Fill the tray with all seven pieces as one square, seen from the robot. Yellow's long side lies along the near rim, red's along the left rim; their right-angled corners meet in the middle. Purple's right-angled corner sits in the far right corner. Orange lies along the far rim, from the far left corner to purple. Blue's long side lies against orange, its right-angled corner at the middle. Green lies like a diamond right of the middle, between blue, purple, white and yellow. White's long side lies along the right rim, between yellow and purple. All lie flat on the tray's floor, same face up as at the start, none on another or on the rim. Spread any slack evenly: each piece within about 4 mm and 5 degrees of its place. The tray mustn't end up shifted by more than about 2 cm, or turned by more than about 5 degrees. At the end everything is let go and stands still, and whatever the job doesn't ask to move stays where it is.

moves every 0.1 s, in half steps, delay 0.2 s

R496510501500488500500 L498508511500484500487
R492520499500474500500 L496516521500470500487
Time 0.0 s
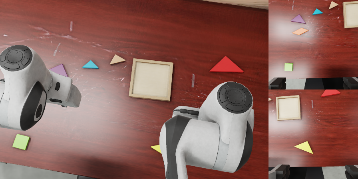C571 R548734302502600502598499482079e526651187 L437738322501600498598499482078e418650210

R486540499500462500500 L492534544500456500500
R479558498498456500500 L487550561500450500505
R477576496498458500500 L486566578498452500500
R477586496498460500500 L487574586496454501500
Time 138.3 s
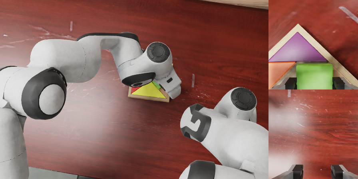C571 R571789317500600500599500489040e542650250 L523806366509599507560500420047e435690314

hold
hold
hold
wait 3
L500502502500500500514
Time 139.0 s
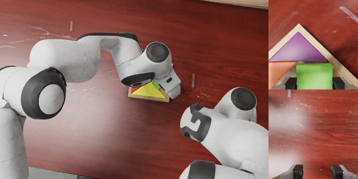C571 R571789317500600500599500489040e542650250 L523806366510599507560500420047e434690314

L500502502500500500510
L500502502500500500507
hold
hold
hold
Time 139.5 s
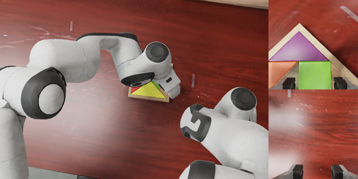C571 R571789317500600500599500489040e542650250 L523806366510599507561500420054e434690314

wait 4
L496486503498504500500
L491472504498508500500
L463460511496518503500
L436450518497526505500
L435458512495524505500
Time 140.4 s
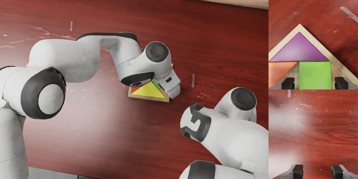C571 R571789317500600500599500489040e542650250 L522805366510599507560500420055e433690314

L420464509495522505500
L415472504493524505500
L409474503491526508500
L403476504491526508500
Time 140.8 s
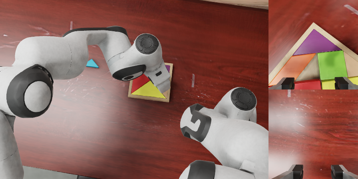C571 R571789317500600500599500489040e542650250 L514801371510599508551501414055e426687314

L399476506491526508500e449464477
L399478506491526506500e451464475
L399480506493526505500
L399482506493526507500
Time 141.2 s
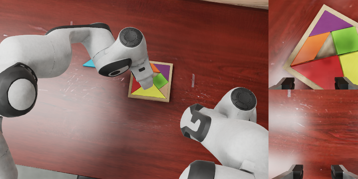C571 R571789317500600500599500489040e542650250 L500800375508600505541502409055e418685312

L401484506493526507500
L401486506493526505500
L404486508491526506500
L408488507491526506500
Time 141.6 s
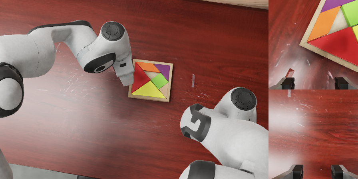C571 R571789317500600500599500489040e542650250 L485799379506600505530503405055e411683310

L410490507491528506500
L420490505493528505500
L431490503493526503500e476486482
L443492500493524503500
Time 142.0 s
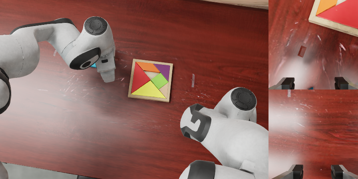C571 R571789317500600500599500489040e542650250 L470800382504600503518502402055e405682308

L455494498493522503500
L460494495493520505500
L467494496495518505500
L473494495495516505500
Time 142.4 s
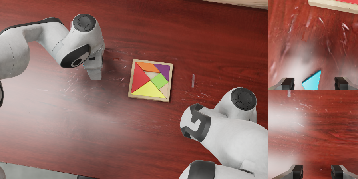C571 R571789317500600500599500489040e542650250 L462800384503600502507502400055e401682307

L475494497494514503500
L475496497495512505500
L475498498495512505500
L473498499495512505500
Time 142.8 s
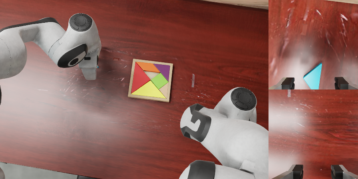C571 R571789317500600500599500489040e542650250 L459801385502600502502502400055e400683307

L478498500496512503500
L484494499496508503500
L488494500496506503500
L492494499496506503500
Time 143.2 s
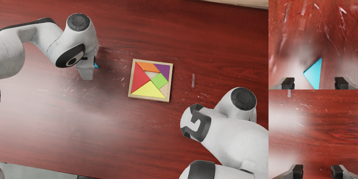C571 R571789317500600500599500489040e542650250 L456801385501600501498501400055e399683307

L494494499496506503500
L494494499496506503500
L494494499
L496492501
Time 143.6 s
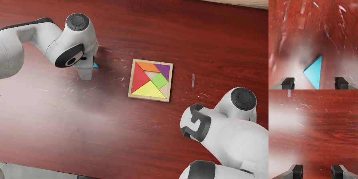C571 R571789317500600500599500489040e542650250 L456801385501600501497501400055e399683307

L498492500
L500494500
L504496499
L504498497
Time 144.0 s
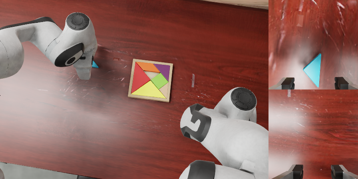C571 R571789317500600500599500489040e542650250 L455801385499600500495500400055e399682306

L504500497
hold
hold
hold
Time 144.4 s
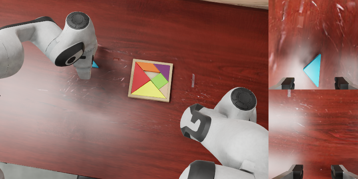C571 R571789317500600500599500489040e542650250 L455801385500600500495500400055e399682306

L500504500500502500496
L500510502500506500500
L501514504500508500500
L501518504500508500500
L501528506500508498500
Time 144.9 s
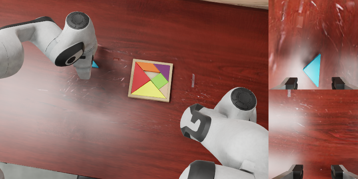C571 R571789317500600500599500489040e542650250 L455801385500600500494500400048e399682306

L503536507500508498500
L503536507500506498500
L504540511502508498500
L505540515502508500500
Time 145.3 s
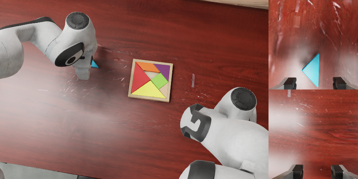C571 R571789317500600500599500489040e542650250 L455801384500600499490499400050e399682306

L505538517504508499500
L505538517504506501500
L505538517504504501500
L507536515
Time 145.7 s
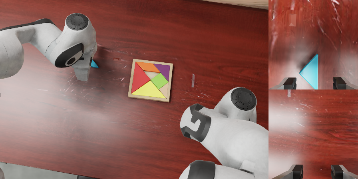C571 R571789317500600500599500489040e542650250 L455804384500600497488498401050e398684307

L507534515
L505532515506502501500
L505530517506502501500
L505528517506502501500
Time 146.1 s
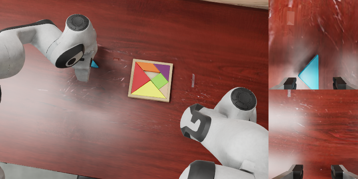C571 R571789317500600500599500489040e542650250 L455806384500600497487497401050e398686308

L507526517506502501500
L507526515506502501500
L507524515506502501500
L508522513
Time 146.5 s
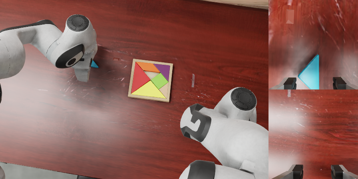C571 R571789317500600500599500489040e542650250 L454807384500600497487497401050e398686309

L508516509
L505508505
hold
L498496500
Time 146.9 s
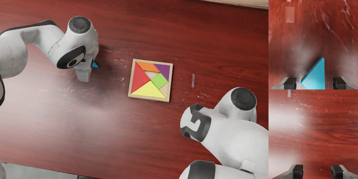C571 R571789317500600500599500489040e542650250 L455810386500600499485499401050e399689310

L496494501
L498494498
L497494496
L497494496
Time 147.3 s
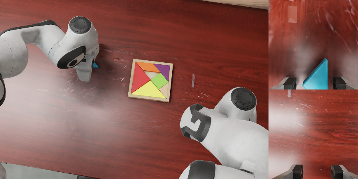C571 R571789317500600500599500489040e542650250 L456810386500600499486499401050e399689311

L497494496
L497494496
L497494496
L497494496
L497494496
L497496496
L499496494
L499498494
L499500494
L499500494
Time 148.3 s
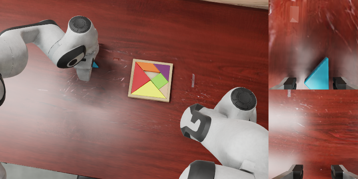C571 R571789317500600500599500489040e542650250 L455810387500600500486500401050e399689310

L499500496
hold
hold
hold
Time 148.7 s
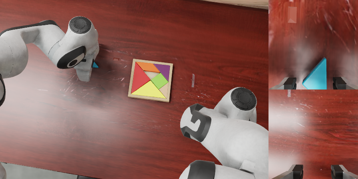C571 R571789317500600500599500489040e542650250 L455810386500600500486500401050e399689310

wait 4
L502500500500500498477
L502500500500500498477
L502500500500500498490
L502500500500500498495
L502500500500500498495
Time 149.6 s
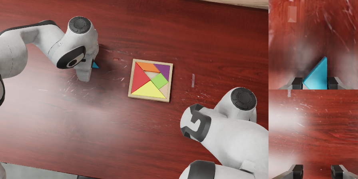C571 R571789317500600500599500489040e542650250 L455809386500600500486500401032e399688310

L502500500500500500495
L502502500500500500505
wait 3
L502484502
L504466501
L508458499500484500500
L507456497498468500500
L510460490496454503500
L514464487494450503500
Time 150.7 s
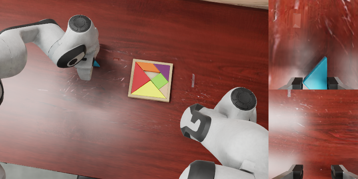C571 R571789317500600500599500489040e542650250 L457806386501600501490501401032e399687309

L522468486493448503500
L530470484493448503500
L538474485493446503500
L542476484494446503500
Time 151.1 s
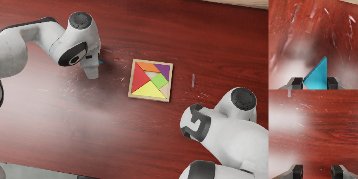C571 R571789317500600500599500489040e542650250 L459802385502600500515499401032e401684308

L544478484494446503500e552470494
L544480484495446505500e554472494
L542482486495448505500
L543484490497448505500
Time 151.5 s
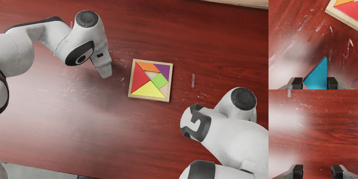C571 R571789317500600500599500489040e542650250 L466799383504600498542496409032e405681308

L545486490496446503500
L543490490498446502500
L545492492498446502500
L545492492498446500500
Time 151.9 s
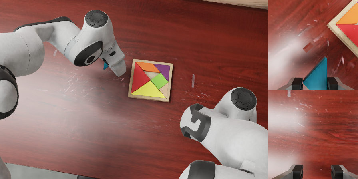C571 R571789317500600500599500489040e542650250 L474797381504600496565494424032e410679307

L547492491498446500500
L548492493500446500500
L548494493500446500500
L548494493500446500500
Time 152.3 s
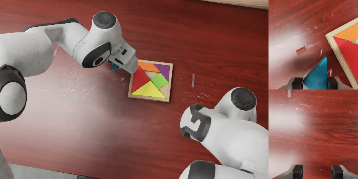C571 R571789317500600500599500489040e542650250 L481796379506600496583493445032e415678307

L548496493500446500500e557486491
L548496493500446500500e557486491
L548496495502446500500
L550496495502446502500
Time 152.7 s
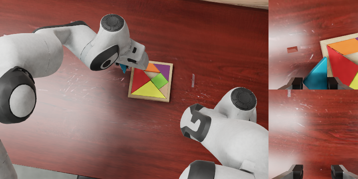C571 R571789317500600500599500489040e542650250 L489796377508600497595491470032e421677307

L550496493502446500500
L548498493500446500500
L546500494500448500500
L544500496502448500500
